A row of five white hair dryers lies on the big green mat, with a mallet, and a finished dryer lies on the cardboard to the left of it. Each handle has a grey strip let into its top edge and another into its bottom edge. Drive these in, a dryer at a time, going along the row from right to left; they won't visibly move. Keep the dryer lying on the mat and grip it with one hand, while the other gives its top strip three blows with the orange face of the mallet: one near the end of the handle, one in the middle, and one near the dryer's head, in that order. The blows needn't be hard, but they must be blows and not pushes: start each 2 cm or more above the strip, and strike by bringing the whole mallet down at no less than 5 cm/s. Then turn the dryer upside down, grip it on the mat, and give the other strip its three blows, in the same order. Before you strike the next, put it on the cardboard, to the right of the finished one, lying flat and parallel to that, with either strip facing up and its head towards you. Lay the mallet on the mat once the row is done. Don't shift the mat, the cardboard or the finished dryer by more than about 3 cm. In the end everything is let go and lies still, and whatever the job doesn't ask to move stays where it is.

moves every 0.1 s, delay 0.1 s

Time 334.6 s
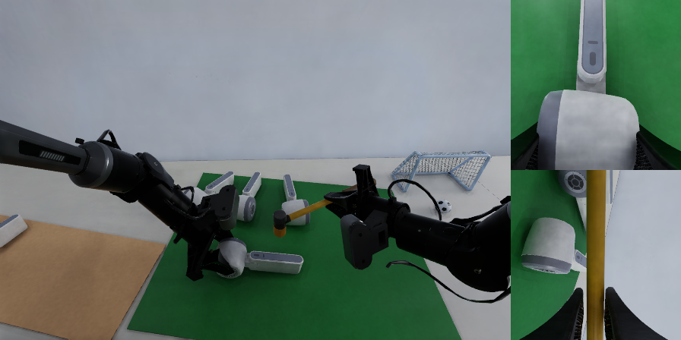C536 R544585348444539573476408531012 L493608328556583499496501400051

R541487499502506501490 L507479498500500497500
R542489497502506501490 L512471497500500495500
R542489495502506501490 L516466496500500493500
R542491492501506500490 L524465495500500490500
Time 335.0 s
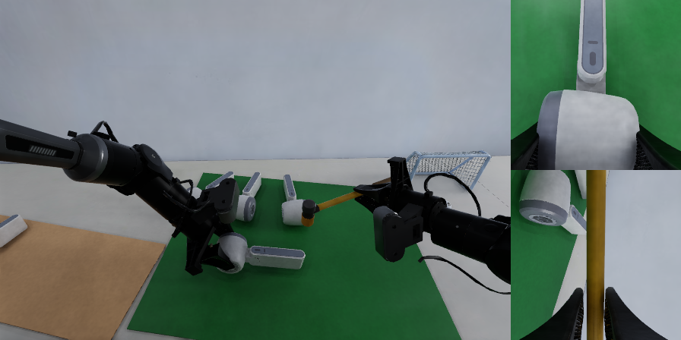C536 R559581348450537578479407531012 L495602328558582499496502400051

R541492490501506500490 L532464492499500487500
R541494488500506500490 L537464491499500485500
R526496490500503501490 L528473493499500488500
R526497488500503501490 L528472494500500488500
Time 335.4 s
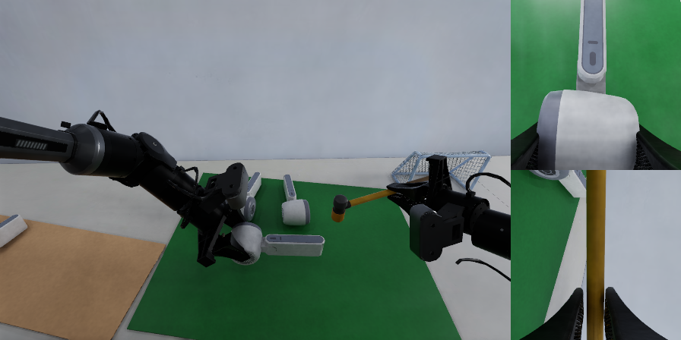C536 R573579346457538582480407532012 L503593326567574499497501400051

R529497486499504501490 L530469494500500486500
R537497484499506501490 L535465492500501484500
R538498480498507501490 L537463491500501483500
R537499478498507501490 L536463492500501484500
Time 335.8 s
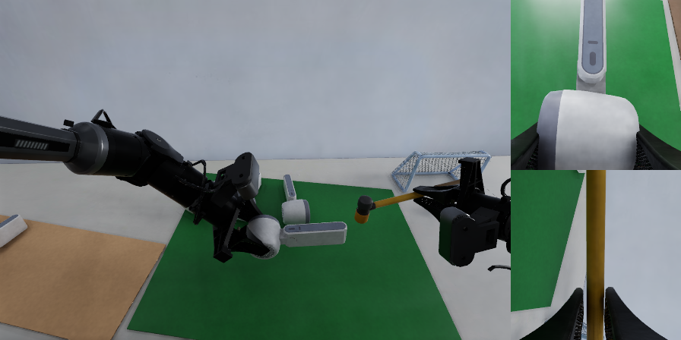C536 R585578343463539584482408534012 L511586324576565498497501400051

R536500476498507501490 L535463492500501484500
R522500482499504501490 L525471494500500489500
R521501480498504501490 L519476494500500491500
R524502477498505502490 L516479495500500492500
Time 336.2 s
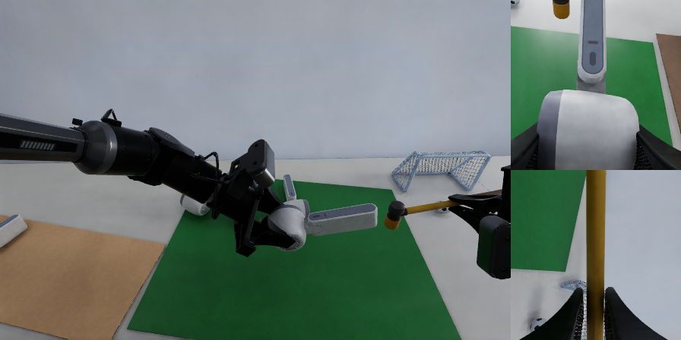C536 R595578337469540586484409537012 L519580323582557498498500400051

R526502475497506502490 L516480496500500492500
R521502477497506502490 L512483497482489494500
R516502479498505503490 L508486498462478497500
R508502486499503503490 L506489498446470499500
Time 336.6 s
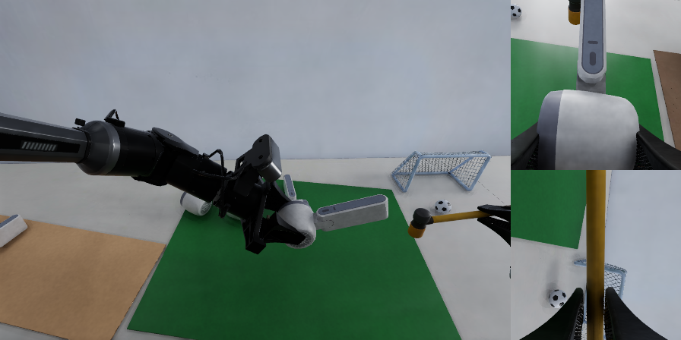C536 R605578330476543587488410541012 L521577323585553498507486401051

R501501492 L505490498441466499500
R496501496 L505490497440466499500
R496501497 L505490497439466499500
R496501497 L504491497439465500500
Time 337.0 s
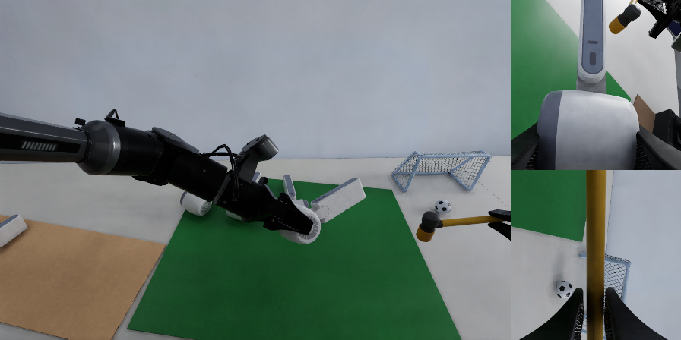C536 R606578329476543587489410542012 L522577325584554497542431440051

R496500497 L504491497439465500500
R497500497 L504492497439466500500
R498501498 L504492498440466500500
L504492498440465500500
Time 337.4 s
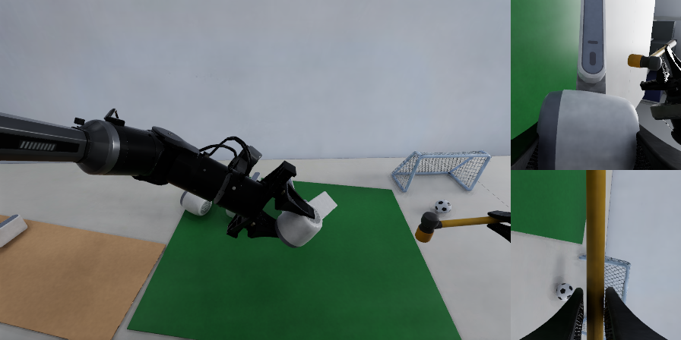C536 R605578328476542587490409541012 L521578325584553495553417516051

L504492498440465500500
L504492498440465500500
L503493499440465500500
L503493499440465501500
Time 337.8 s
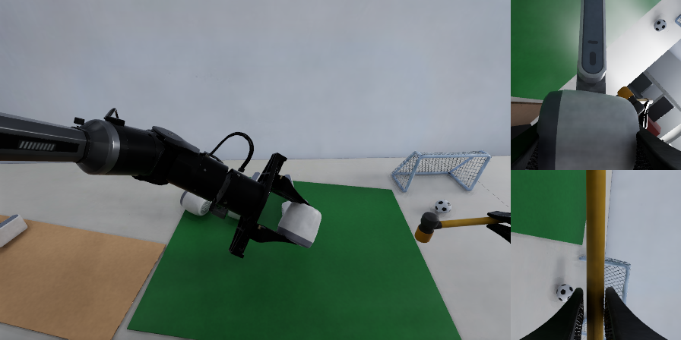C536 R605578328475542587490409541012 L520579324585552494535452581051

L503493499440465501500
L508495502459477497500
L513498504478488493500
L517504509493497488500
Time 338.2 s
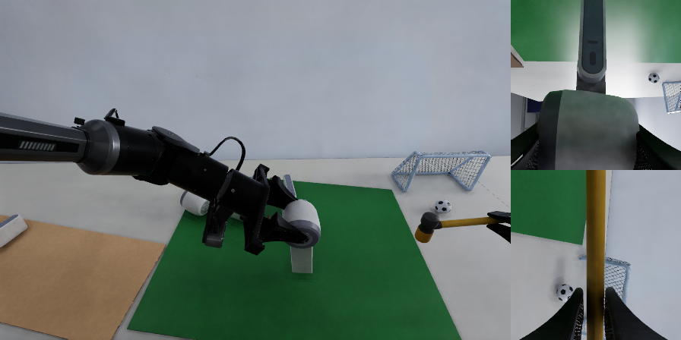C536 R605578328475542587490409541012 L521580324587549494507499600051

L519510513497499485500
R494499506500497499490 L503511512500500487500
R488499511500495498490 L486510511501499491500
R477499519501492498490 L474510507501499499500
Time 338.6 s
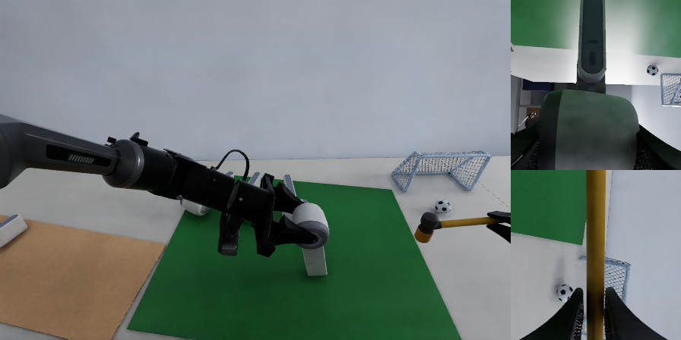C536 R603578329473542587489409541012 L524584326593537493507501600051

R471499525501490498490 L468513505501499506500
R472500526501491498490 L468515504501499510500
R471502525500491498490 L468517504501499514500
R469504524500491499490 L469519503501498517500
